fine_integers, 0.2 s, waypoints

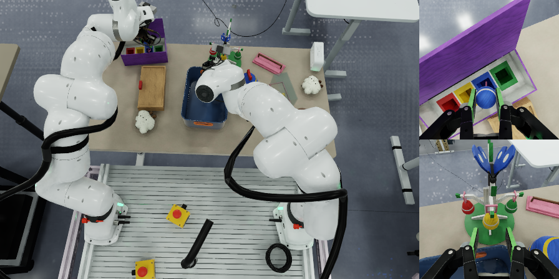R 622 -72 126, 84 -21 -51, -23 -97 1, 50. L 743 284 98, 23 -9 -97, -37 -93 0, 36. Camera -184 -23 1149, 39 0 -92, 3 -100 2
62209,-7191,12641,26051,-3021,14900,5012,74305,28396,9796,30188,-5715,3860,3633

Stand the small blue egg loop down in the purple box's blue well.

62211,-7171,12617,26061,-3008,14900,5026,74304,28372,8327,30285,-5739,3820,3610
